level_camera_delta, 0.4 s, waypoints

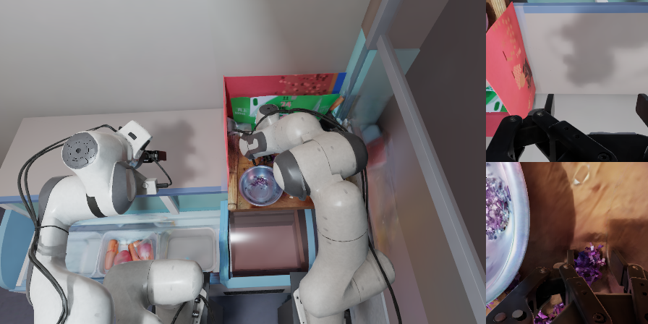R 74 1122 680, 0 100 0, -26 0 97, 44. L -313 731 448, 0 88 48, -100 2 -3, 87. Camera 1136, -2 86 51, 100 2 0

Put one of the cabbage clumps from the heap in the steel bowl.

R501498498499499500483
